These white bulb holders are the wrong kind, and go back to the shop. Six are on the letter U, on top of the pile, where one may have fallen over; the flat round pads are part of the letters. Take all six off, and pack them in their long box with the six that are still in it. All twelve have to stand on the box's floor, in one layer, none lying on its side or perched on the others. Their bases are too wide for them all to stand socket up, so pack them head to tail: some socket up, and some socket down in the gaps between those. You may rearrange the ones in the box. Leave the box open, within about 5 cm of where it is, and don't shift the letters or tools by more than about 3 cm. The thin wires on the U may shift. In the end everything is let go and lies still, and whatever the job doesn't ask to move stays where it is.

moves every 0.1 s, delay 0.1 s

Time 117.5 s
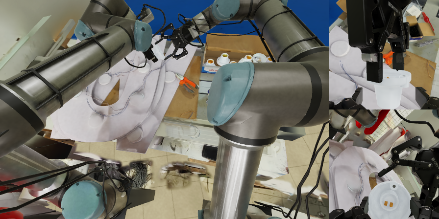C562 R482626388412540473452427549072 L478629387539592505526494404088

R547532514519488488490
R569544522526484482490
R591554531531480476490
R612560540535477471490
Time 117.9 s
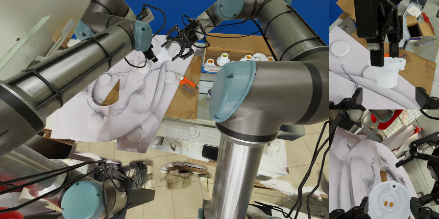C562 R494634392420554472440426531072 L478629387539592505526494404088

R593548534528481476490
R607548541528480472490
R621545547528479469490
R599535538522484475490
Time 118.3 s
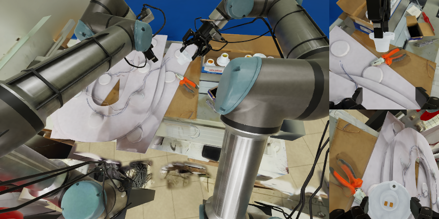C562 R519647401440576477421438501072 L478629387539592505526494404088

R615533544523482471490
R626527547522482468490
R602520538517486474490
R612515540517486471490
